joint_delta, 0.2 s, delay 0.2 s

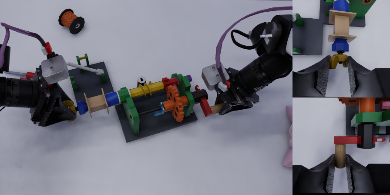R joints 4 110 80 -72 -39 -107, 309 -199 86, -20 61 -77, 95 31 -1, 18. L joints -6 91 48 -19 55 45, 301 150 90, 19 -84 -50, -94 -31 17, 30. Camera 3 12 706, 47 -5 -88, -1 -100 5

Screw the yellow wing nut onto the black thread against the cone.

R500500500500500500482 L523578572385556505501
